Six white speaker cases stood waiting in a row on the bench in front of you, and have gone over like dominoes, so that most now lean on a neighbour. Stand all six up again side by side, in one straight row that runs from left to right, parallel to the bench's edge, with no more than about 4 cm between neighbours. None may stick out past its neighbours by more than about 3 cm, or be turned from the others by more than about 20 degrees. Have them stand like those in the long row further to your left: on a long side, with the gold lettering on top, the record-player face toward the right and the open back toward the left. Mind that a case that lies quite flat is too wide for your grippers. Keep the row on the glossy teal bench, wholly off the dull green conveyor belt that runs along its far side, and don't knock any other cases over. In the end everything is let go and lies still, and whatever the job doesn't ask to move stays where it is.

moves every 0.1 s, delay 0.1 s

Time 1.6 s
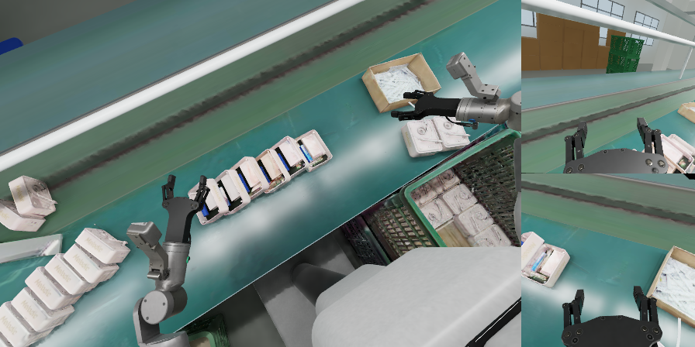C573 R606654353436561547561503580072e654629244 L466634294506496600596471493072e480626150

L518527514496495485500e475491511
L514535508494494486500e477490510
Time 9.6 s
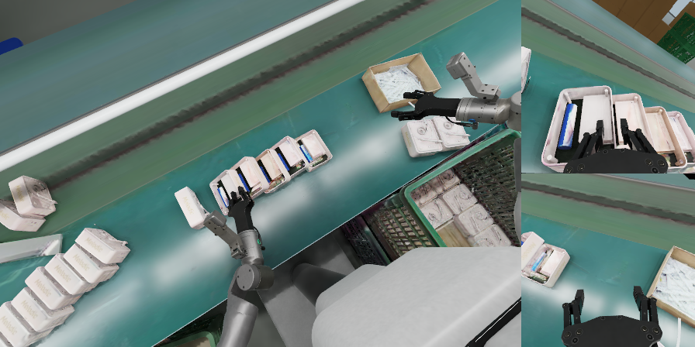C573 R606654353436561547561503580072e654629244 L487682295477532592572442539021e474631165

L501501501501500500483
L501500500501501500491
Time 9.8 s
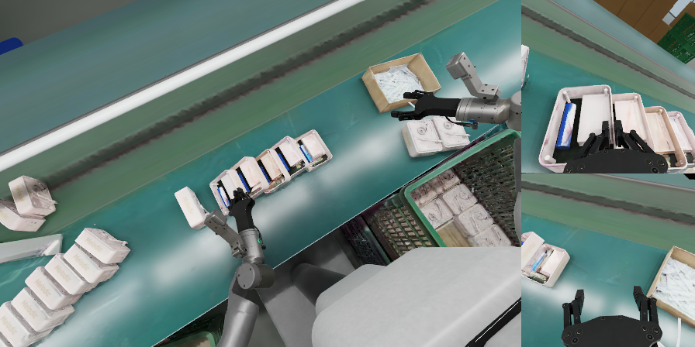C573 R606654353436561547561503580072e654629244 L488682296477532592572442538002e474632165

L499500499501500499500
L498499498501500497500
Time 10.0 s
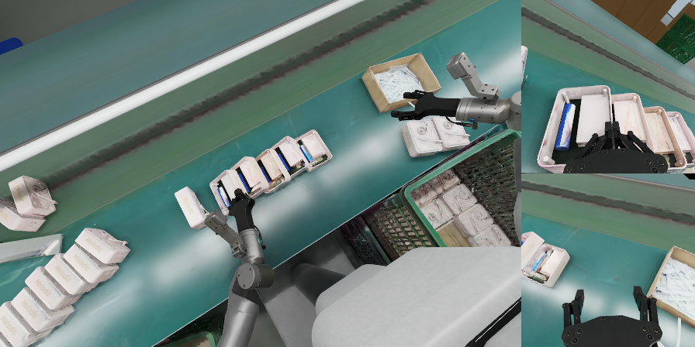C573 R606654353436561547561503580072e654629244 L488682296477532592572441538002e474632165

L494497496503500494500
L491495494505500491499
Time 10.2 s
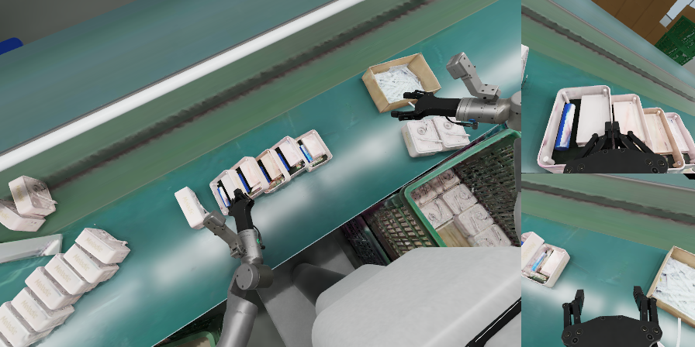C573 R606654353436561547561503580072e654629244 L487682296478531593570439537002e474631164

L486495493506499487499
L483494492508499484499
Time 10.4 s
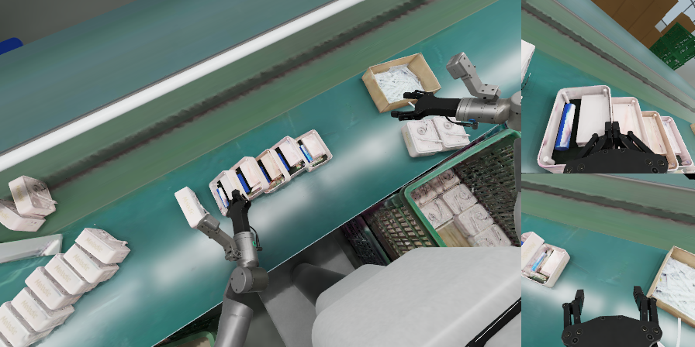C573 R606654353436561547561503580072e654629244 L485680294482528594562429533002e472629162

L481495492509498484499
L479497492509497484499
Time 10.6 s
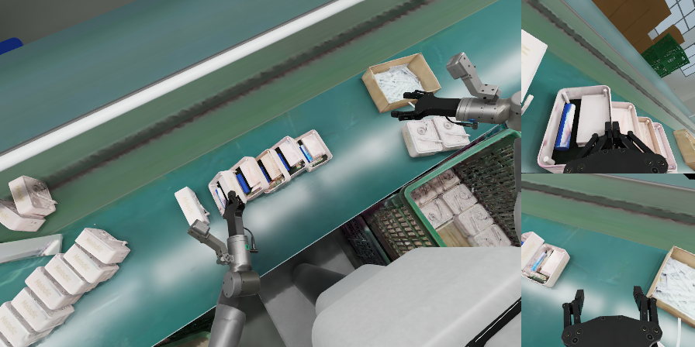C573 R606654353436561547561503580072e654629244 L481679293484524596552419528002e472627160

L479498493509497484499
L479500493509498484499
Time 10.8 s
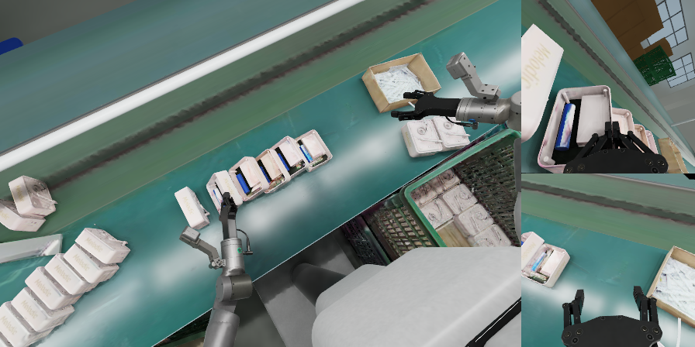C573 R606654353436561547561503580072e654629244 L477678292485519597541412523002e472626158

L480502492510498483499
L480503492510497483499
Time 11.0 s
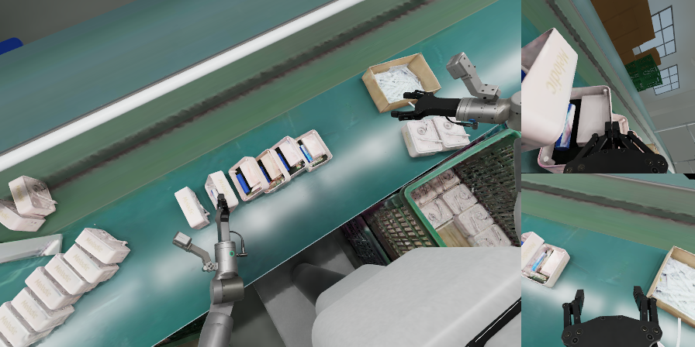C573 R606654353436561547561503580072e654629244 L473678290486513598529406517002e473627157

L484504492508498485499
L487504493507499488499
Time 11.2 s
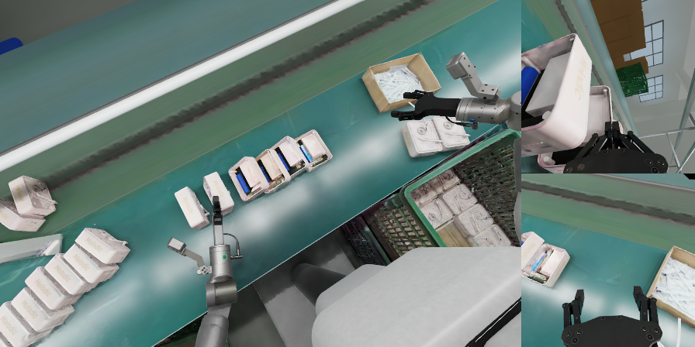C573 R606654353436561547561503580072e654629244 L471679289486509599519403512002e474627157

L490504494506499491499
L493504496505500493499
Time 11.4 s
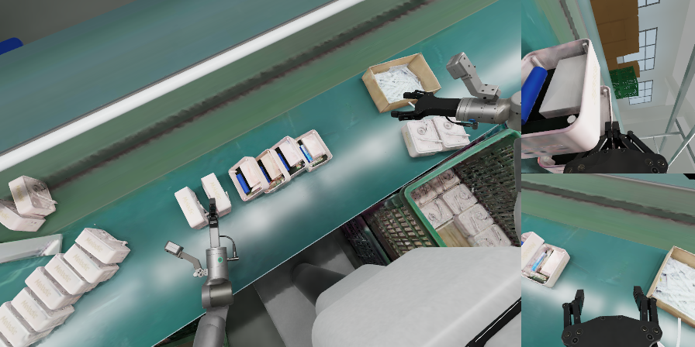C573 R606654353436561547561503580072e654629244 L469679288486505599511401507002e475628157

L496502498502500496516
L498501499501500498516
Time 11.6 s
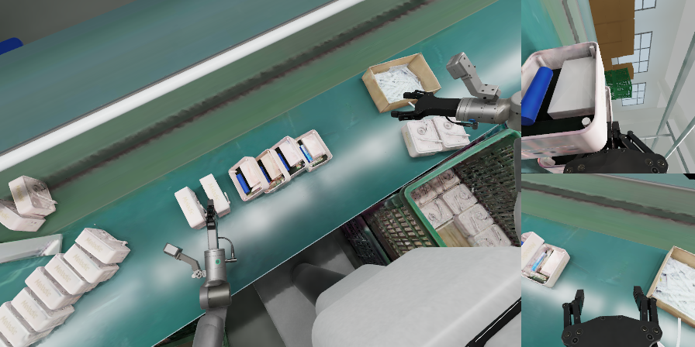C573 R606654353436561547561503580072e654629244 L467680287487503599507400504004e476629157

L498499498500500499525
L497499496500500500516
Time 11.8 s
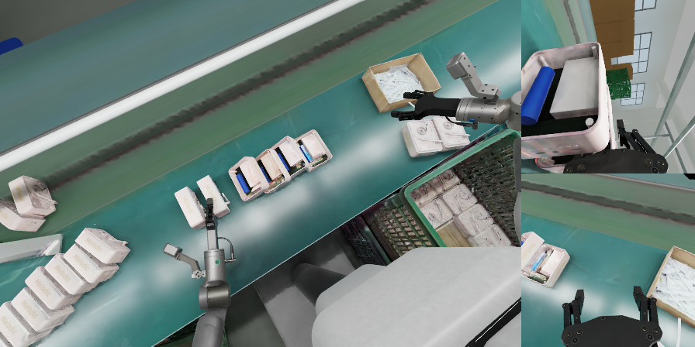C573 R606654353436561547561503580072e654629244 L467680287487503599506400504021e476628157

L499500487500500500509
L503501477
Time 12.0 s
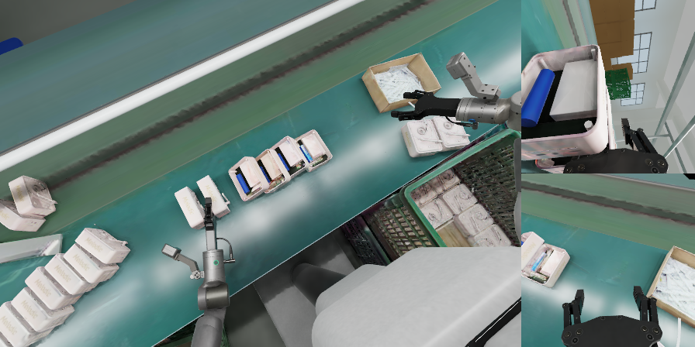C573 R606654353436561547561503580072e654629244 L467679285487502599506400503030e475627155

L507496469497500503500
L510491465496500506500
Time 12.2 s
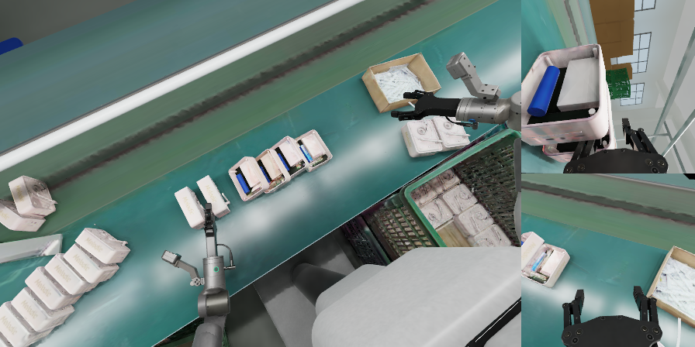C573 R606654353436561547561503580072e654629244 L467679281487503599507400504030e475625153

L521473490496501507500
L531459517497502507500
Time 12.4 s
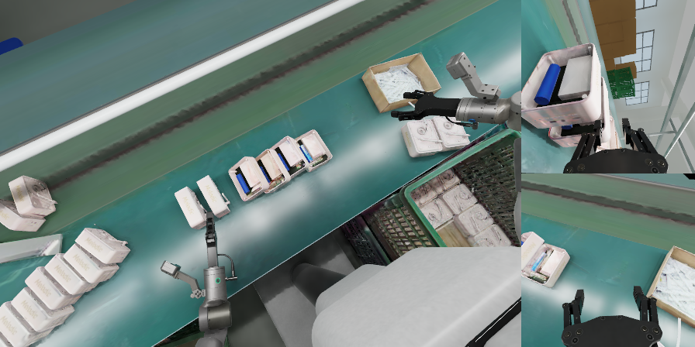C573 R606654353436561547561503580072e654629244 L471676275486508599514401510030e473619148

L534464540497502511500
L533482549493501515500
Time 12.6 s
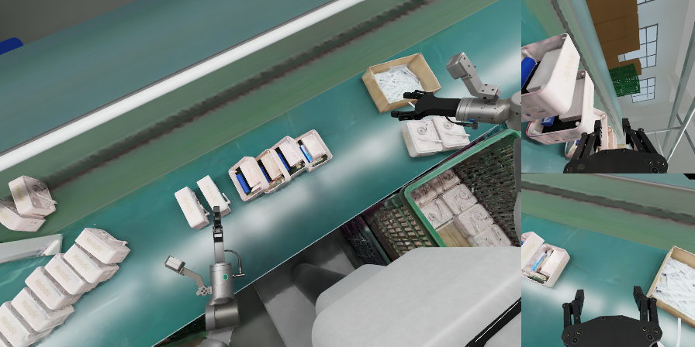C573 R606654353436561547561503580072e654629244 L476669281487509599520403511030e472619149

L532490547492500516500
L533492541492501517500
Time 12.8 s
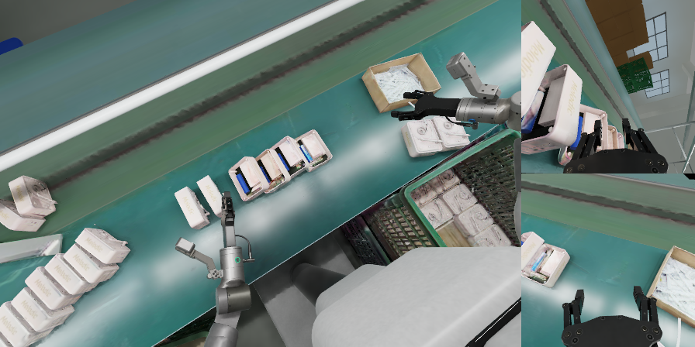C573 R606654353436561547561503580072e654629244 L484667292485515598535408520030e473625156

L533500530491501517500
L531504522490501517500
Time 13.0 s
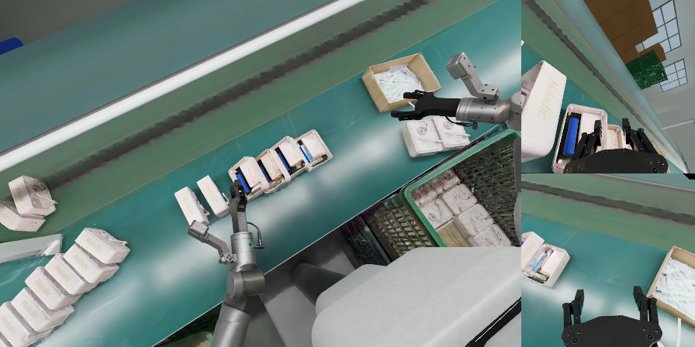C573 R606654353436561547561503580072e654629244 L490668299483521596547416526030e474630162

L528513516489501517500
L526517514490501518500
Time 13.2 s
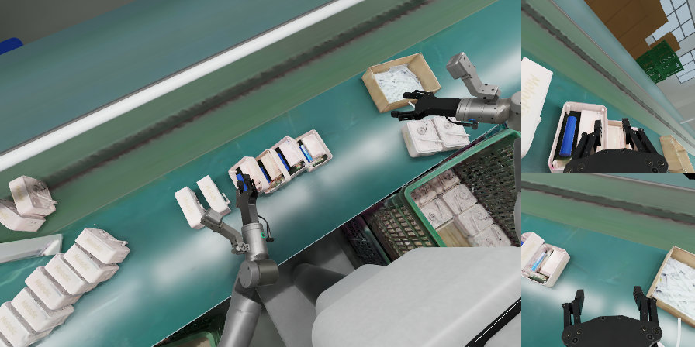C573 R606654353436561547561503580072e654629244 L495670302481526595558426533030e476634168

L518520507491501516500
L511517503493500512500
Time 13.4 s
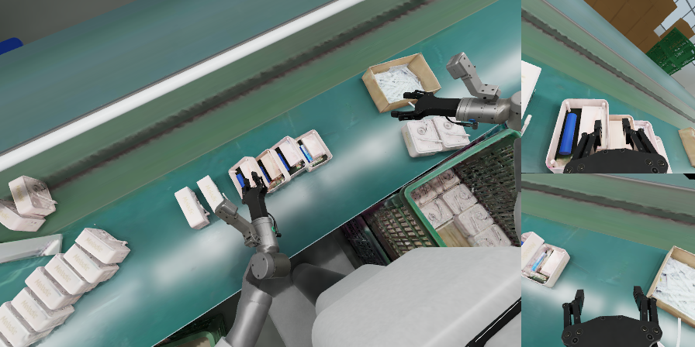C573 R606654353436561547561503580072e654629244 L499674304478530593567436537030e478637172

L504510501496500507500
L503503501
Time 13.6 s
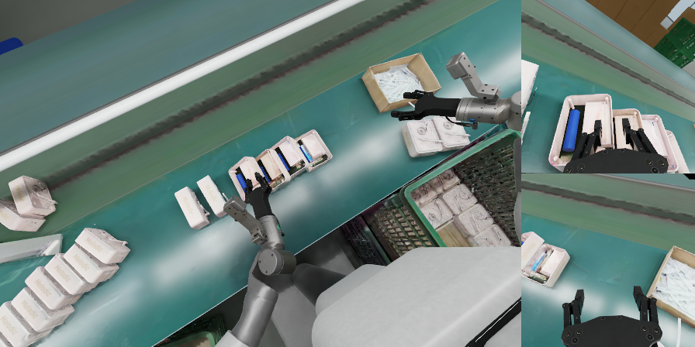C573 R606654353436561547561503580072e654629244 L500677304476532592571441539030e479638174

hold
hold
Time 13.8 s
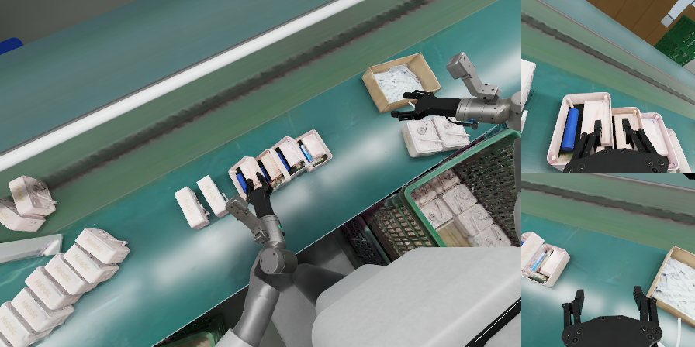C573 R606654353436561547561503580072e654629244 L500677304476532592571441539030e480638174

hold
L502507503
L505513506500502500500
L507513506500502500493
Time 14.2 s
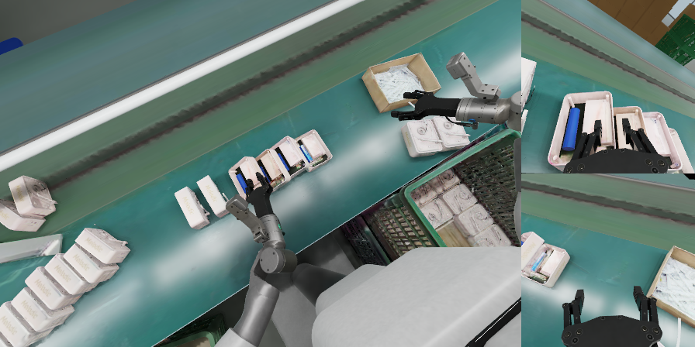C573 R606654353436561547561503580072e654629244 L501679305476532592571442539030e480639175

L505510506500501500493
L505505505500500499481
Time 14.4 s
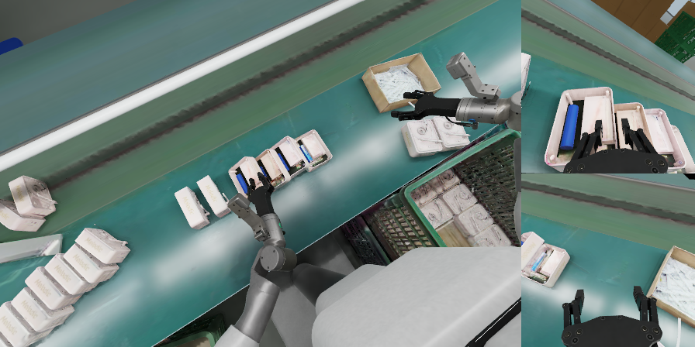C573 R606654353436561547561503580072e654629244 L502681306477532592572442538026e481639176

L503502503501500499485
L502501501501500500483
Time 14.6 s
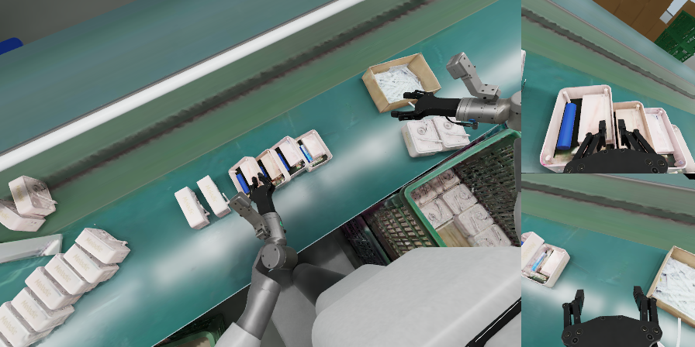C573 R606654353436561547561503580072e654629244 L503682307477532592572441538009e482640177

L501501500500500500491
L499500499500500498500
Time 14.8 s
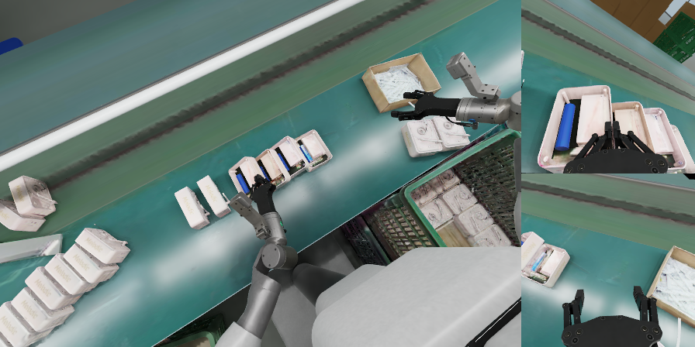C573 R606654353436561547561503580072e654629244 L503682307477531592572441537002e482640177

L497499498501500497500
L494496496503500494500
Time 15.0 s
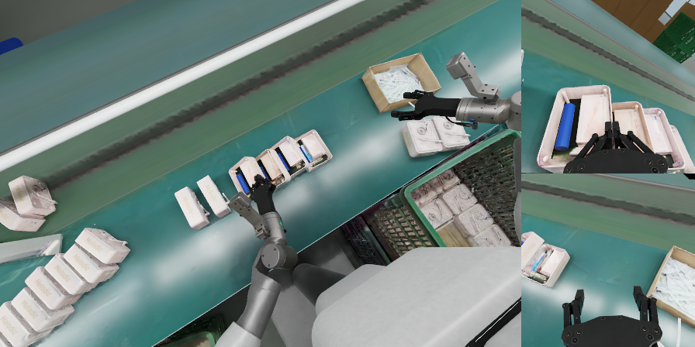C573 R606654353436561547561503580072e654629244 L503682307478531593571440537002e481640176

L490495495505499490500
L486494493507499487499
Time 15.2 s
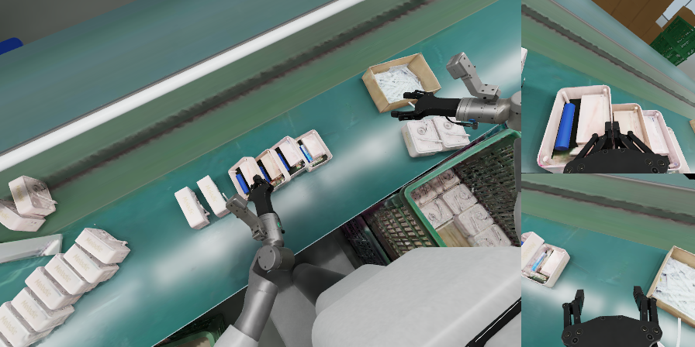C573 R606654353436561547561503580072e654629244 L501681306480530593567435535002e480639175

L484494491508499485499
L482495490509498484499
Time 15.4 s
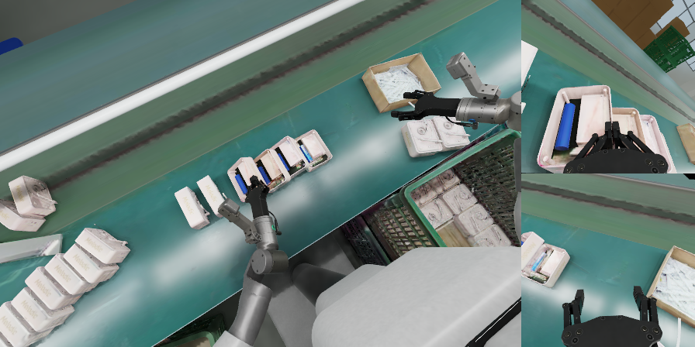C573 R606654353436561547561503580072e654629244 L498680305484526595558424531002e479637171

L482496491509497483499
L481499491509497483499
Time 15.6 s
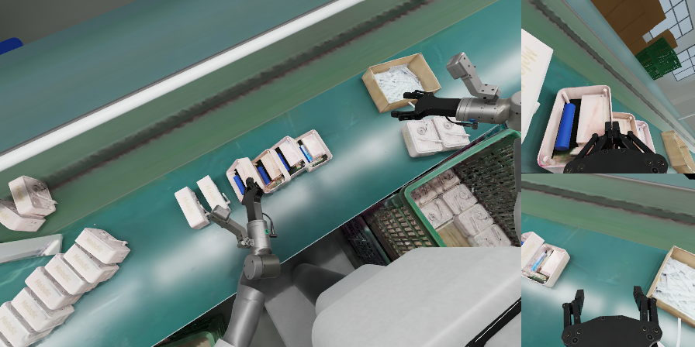C573 R606654353436561547561503580072e654629244 L496679304485522596549417527002e479636169

L481500490509497483499
L481502490509497484499
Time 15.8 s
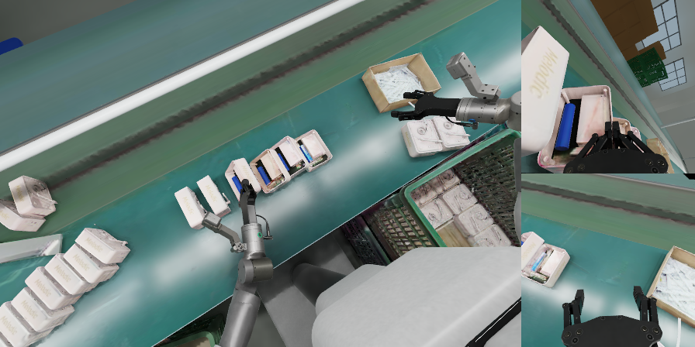C573 R606654353436561547561503580072e654629244 L491678301486516598534408520002e479635166

L482503490510498484499
L485504491509498486499
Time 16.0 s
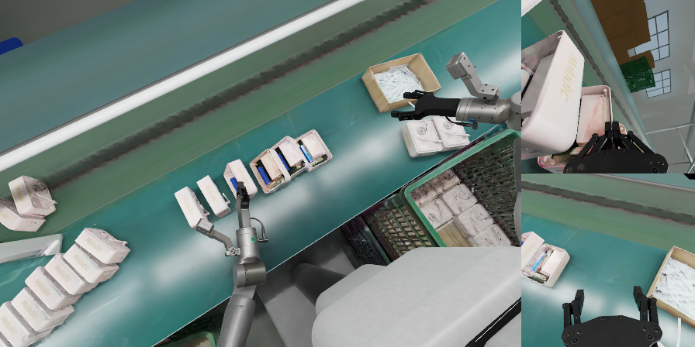C573 R606654353436561547561503580072e654629244 L488678300487510599522403513002e480635164

L487505492507498488499
L491504494505499490499
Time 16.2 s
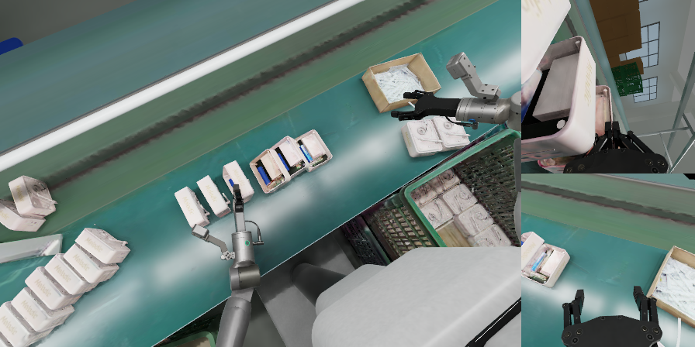C573 R606654353436561547561503580072e654629244 L485679298486506599513401508002e482635163

L493504496504500492499
L496502497503500496516
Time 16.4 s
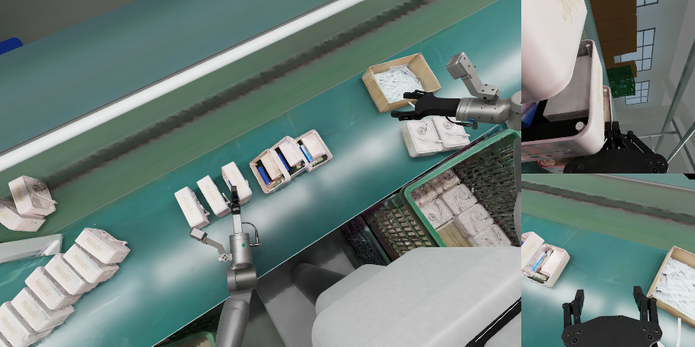C573 R606654353436561547561503580072e654629244 L484679297487504599507400504002e482635163

L498501498501500499516
L498500497500500499525
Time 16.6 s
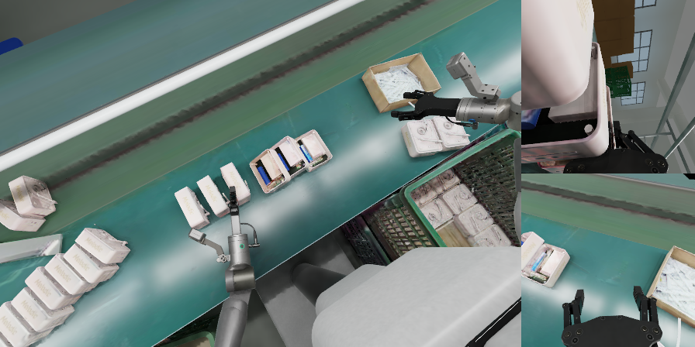C573 R606654353436561547561503580072e654629244 L484680297487503599506400504009e483636163

L498500496500500499516
L500500487500500500509
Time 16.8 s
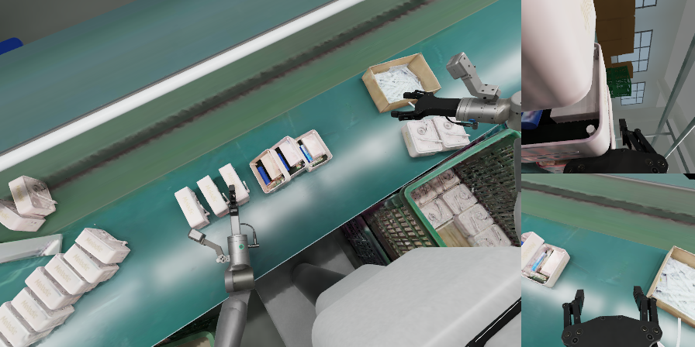C573 R606654353436561547561503580072e654629244 L483680297487503599506400504028e482635162

L503499478
L507495469498500503500
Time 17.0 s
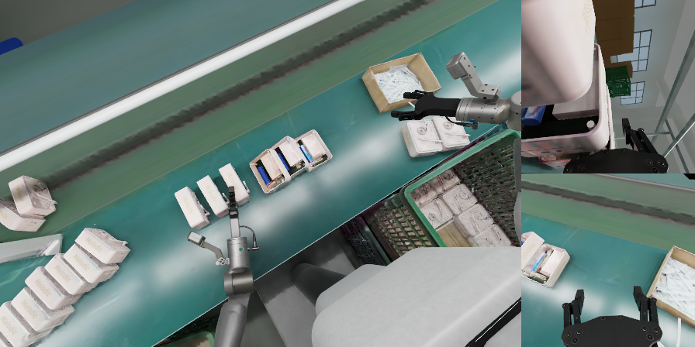C573 R606654353436561547561503580072e654629244 L484680293487503599506400504030e482633159

L509490465496500506500
L521474489496501507500
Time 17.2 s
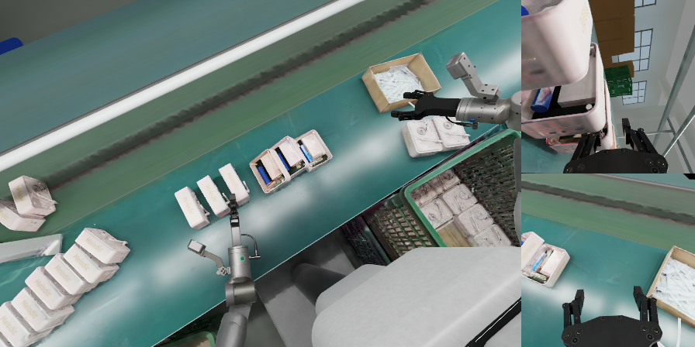C573 R606654353436561547561503580072e654629244 L485677286487505599511401506030e480630155

L531459514497501507500
L536464535496502510500
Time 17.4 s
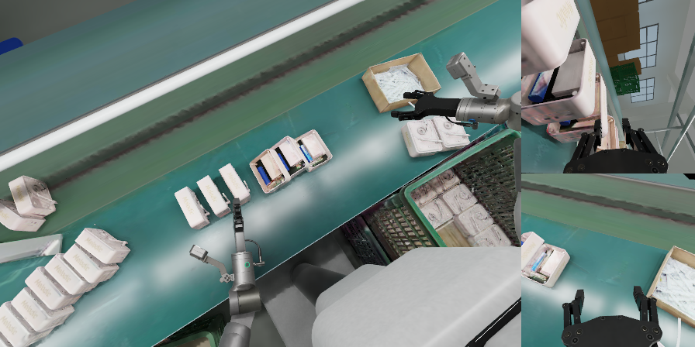C573 R606654353436561547561503580072e654629244 L491671288487508599517402510030e479629154

L535481546493502514500
L533490544492502517500
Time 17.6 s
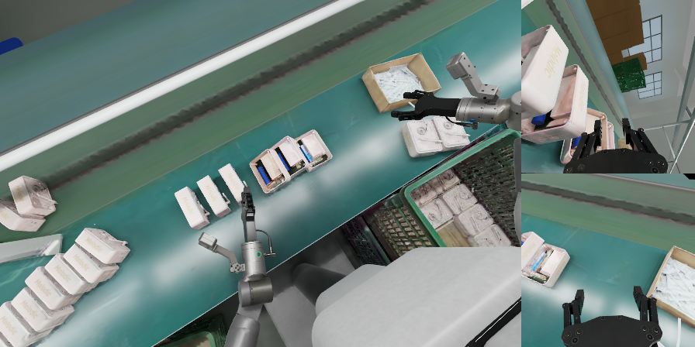C573 R606654353436561547561503580072e654629244 L498668297487514598528406517030e480632160

L533492538492502517500
L531500528491501517500
